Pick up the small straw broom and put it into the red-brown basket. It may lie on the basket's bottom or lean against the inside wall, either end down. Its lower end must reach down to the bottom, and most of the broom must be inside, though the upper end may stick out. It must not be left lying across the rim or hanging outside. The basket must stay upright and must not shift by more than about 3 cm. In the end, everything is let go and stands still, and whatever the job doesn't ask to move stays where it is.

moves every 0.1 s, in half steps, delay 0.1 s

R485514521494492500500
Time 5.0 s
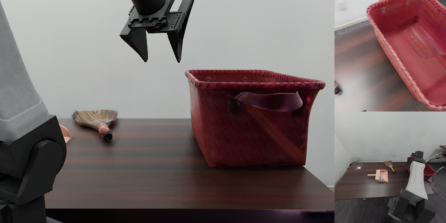C512 R498507402534570563588499453075

R471526540488482501500
R456540559482474503500
R452556567476472504500
R461558553476476502500
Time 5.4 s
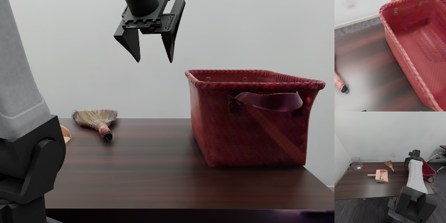C512 R492508408528572564592499461075

R461558549474474500500
R461554551474474500500
R461554551474474500500
R457562545472472500500
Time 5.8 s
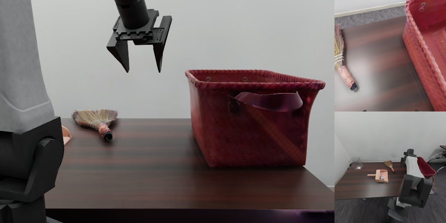C512 R486514419519577561596497474075

R453570539468472500500
R452568537468472502500
R451570539468470502500
R448572538466468502500
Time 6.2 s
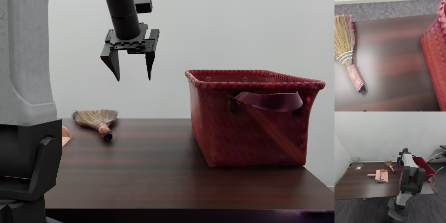C512 R479520429512582557599495487075

R450570533468470502500
R444574532466468502500
R440576530466466504500
R442574528466466504500
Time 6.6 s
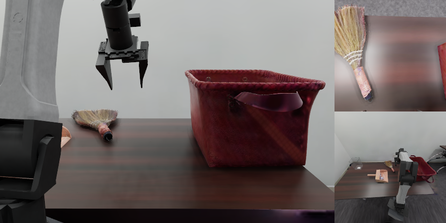C512 R473526438506586550600493500075

R440578528466466506500
R439580524464466506500
R443578518466468506500
R446574508466470506500
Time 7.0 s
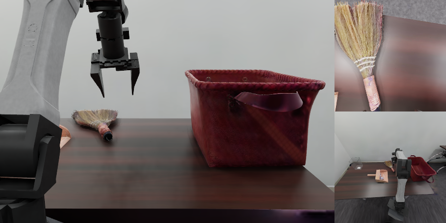C512 R466533449500590543599493515075

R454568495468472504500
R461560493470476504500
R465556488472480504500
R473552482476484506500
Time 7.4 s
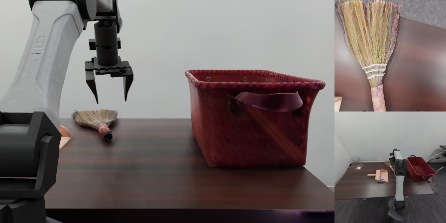C512 R461538454495593537597495526075

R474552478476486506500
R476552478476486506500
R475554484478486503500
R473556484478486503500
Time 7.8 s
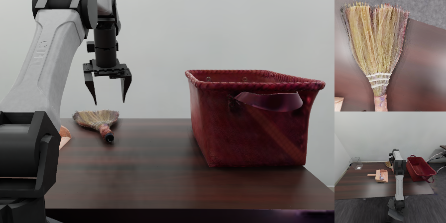C512 R459539455494593535595496529075

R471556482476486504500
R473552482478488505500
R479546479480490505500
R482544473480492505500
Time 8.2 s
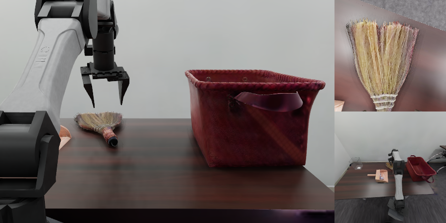C512 R457541457493594533594496533075

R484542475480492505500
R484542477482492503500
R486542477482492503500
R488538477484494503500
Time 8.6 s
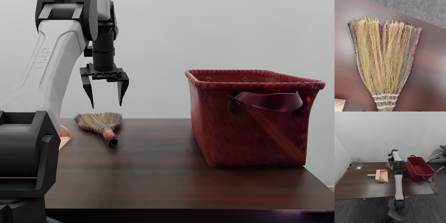C512 R456542456492595531594497534075

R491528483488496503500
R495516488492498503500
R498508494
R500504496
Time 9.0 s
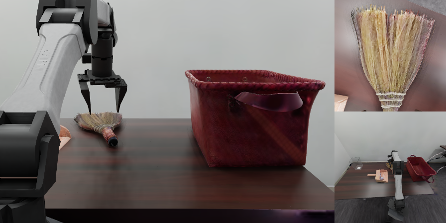C512 R455546453489596525593501536075

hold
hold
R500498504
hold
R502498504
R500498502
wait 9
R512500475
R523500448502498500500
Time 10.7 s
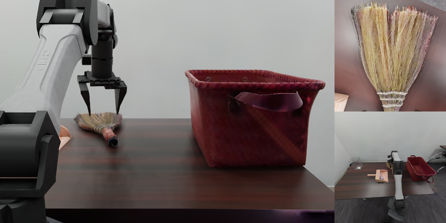C512 R455547453489597523593502536075

R531506430
R537488447516496499500
R534468494528498500500
R526488526528498500500
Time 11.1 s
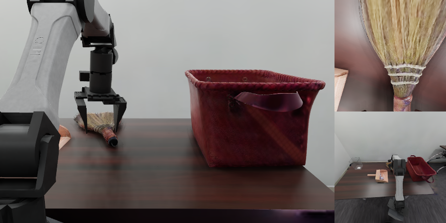C512 R457555436489599513593506537075

R513514543526498500500
R506528536518498501500
R504532524512498501500
R505524522510498501495
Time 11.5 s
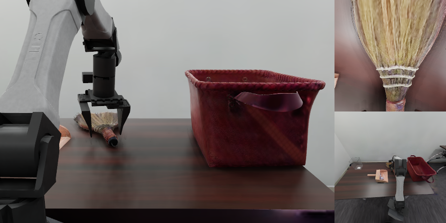C512 R459558439489597521593502537075

R505526514506498500495
R507528508504498500487
R506530504500500500491
R508532499500500500484
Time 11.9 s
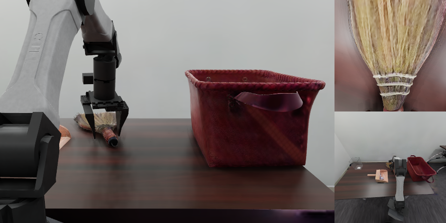C512 R459560441489596525593501538059

R506532500500500500493
R506526498498500500477
R506526494496500502487
R504526494496500500490
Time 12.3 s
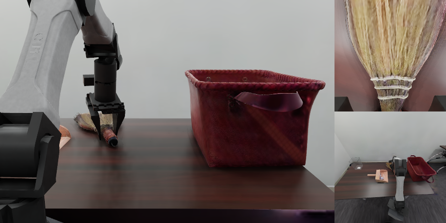C512 R459561442489596526593500538032

R503526492496500500505
R506526494
R506526494
R506526494
R506526494496500500472
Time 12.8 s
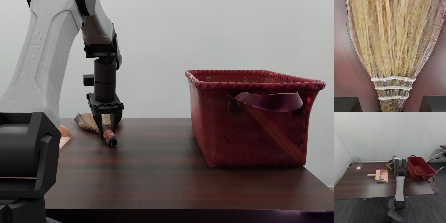C512 R459561442489596526593500538028

R506526494496500500472
R505526492496500500484
R505524492496500500485
R505524492496500500485
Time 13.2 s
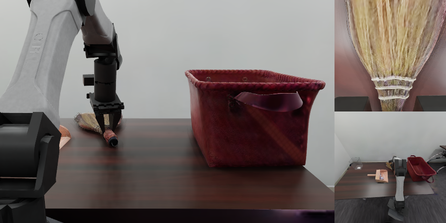C512 R459561442489596526592500538016

R505526492496500500485
R519490487498502500490
R531454484
R549420479502504500490
R568386473504506498490
R586354470510508497490
R565364484514506497490
R560350492520504495490
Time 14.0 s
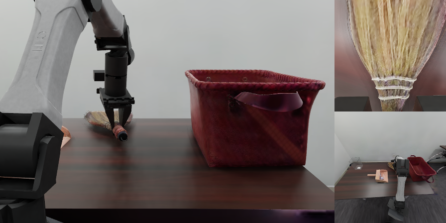C512 R468555437490597523594502534016

R556352492520502495490
R561352488518502495490
R547378487516502497490
R533406488514502497490
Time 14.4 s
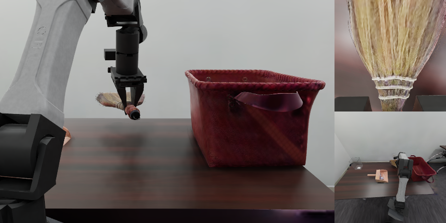C512 R476541437492596528595499532016

R511430489512498499490
R500442494510496499490
R498442498512496499490
R498442500512496499490
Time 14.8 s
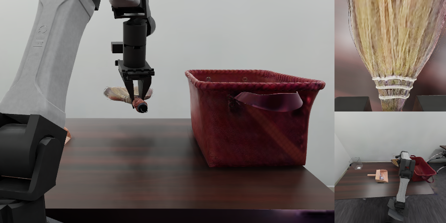C512 R480538436493596528595498530016

R498446502512498499490
R500456506512498499490
R502474506508500499490
R502496504
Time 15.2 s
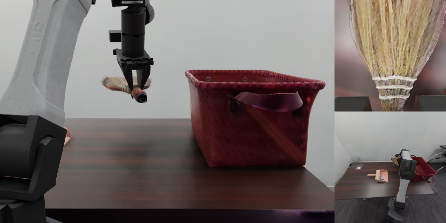C512 R480531436493594533595496531016

R502510502
R502512500
R502512500
R502512500
R500510500
R500510500
R500510500
R500510500
R502510500
R502510500
R500510500
R500510500
R500508500
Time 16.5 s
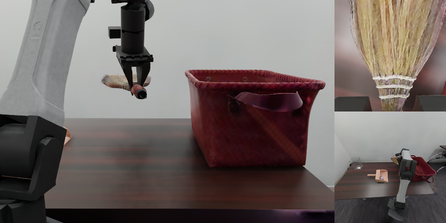C512 R480529436493594534595496531016

R502506500
R500504500
hold
hold
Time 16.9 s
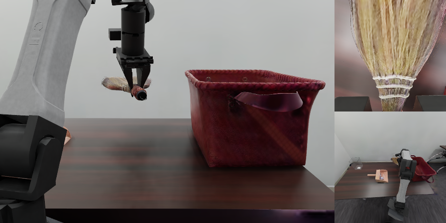C512 R480531436492594534595496532016

hold
R520478495502502500490
R537458489504504500490
R561428482508506499490
R581408476512508499490
R590400468512508499490
R590400462512506501490
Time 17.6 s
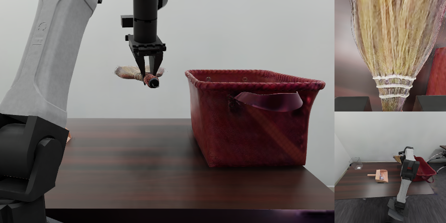C512 R490521435496592539597494525016

R589416458510502503490
R593434456510502505490
R601472455509500507490
R605498459511500511490
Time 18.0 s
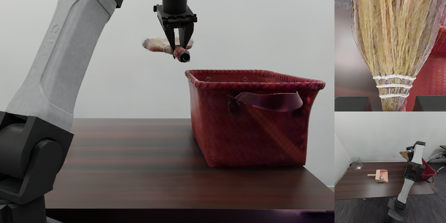C512 R509505431501587549598490517016

R604530467513498513490
R603546479517496513490
R596560492519494511490
R592574504520492507490
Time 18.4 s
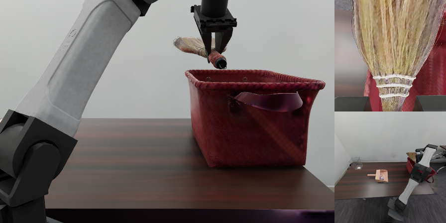C512 R528509423498585553599496510016

R581586509518492505490
R573590509516492503490
R561586508512492499490
R551582507510490495490
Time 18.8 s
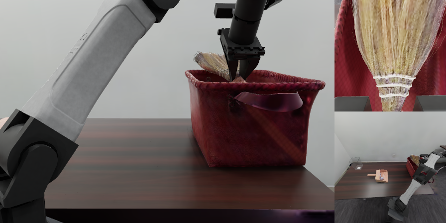C512 R541524420494583556600501509016

R537578508504490494490
R528578506500490494490
R523576508498492494490
R518576505493492492490
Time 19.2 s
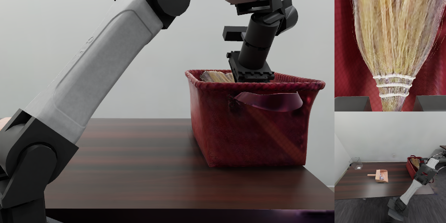C512 R545536419493583555599501511016

R516572501491494493490
R516568499489496491490
R518562497489496491490
R514560499487496491490
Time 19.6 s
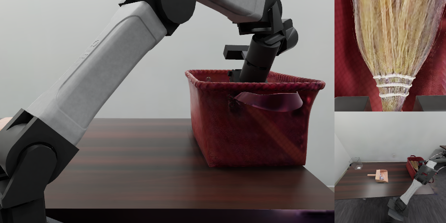C512 R547547418492585552599502513016

R512554501487496491490
R508552501487496493490
R504544502489496493490
R504540502491496493490
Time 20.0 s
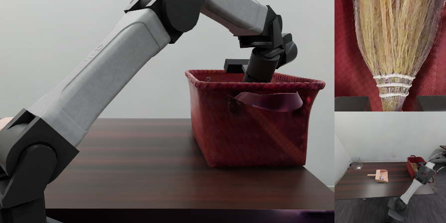C512 R548554418492588547599502513016

R504532504491496493490
R504534502491496493490
R502528502494496494490
R502520502496496494490
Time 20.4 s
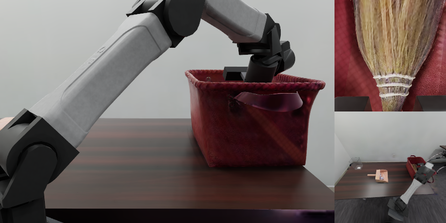C512 R548558418493589544599501513016

R502512504498496494490
R502512502498496494490
R500512502498496494490
R498512502496496496490
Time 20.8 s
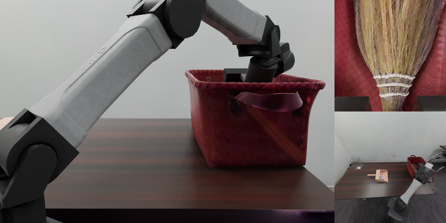C512 R549559418494590544599500514016

R498508502
hold
hold
hold
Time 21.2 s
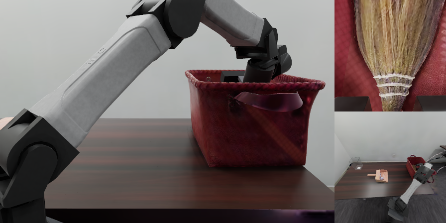C512 R548560418494590543599499515016

hold
hold
R502500500500500500539
R502500500500502500539
R500500500500502500534
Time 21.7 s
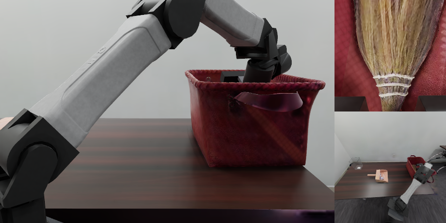C512 R548560418495590543599498516030

R498500496500502502512
R496502496
R496502496
R496502496
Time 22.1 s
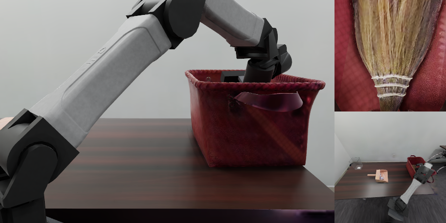C512 R549560419495590543599498516054

R496502496
R496500496
R496500496
R494484496
R492466497502502500500
R488438497
R484408499506502496500
R480368501508502493500
R480332505513502487500
